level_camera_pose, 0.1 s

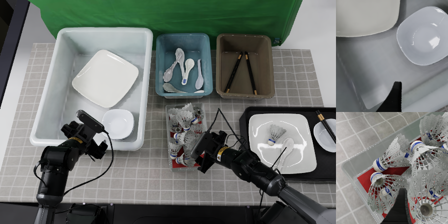R 70 871 235, -49 76 43, 54 -13 83, 61. L -277 798 257, 5 84 53, 78 30 -54, 78. Camera 1016, -4 92 39, 100 4 0
R517718309451576543554487583061 L431699314505584553578530446078

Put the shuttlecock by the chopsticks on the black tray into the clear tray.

R516727309457583536551489585059 L431700314505584553578530446078
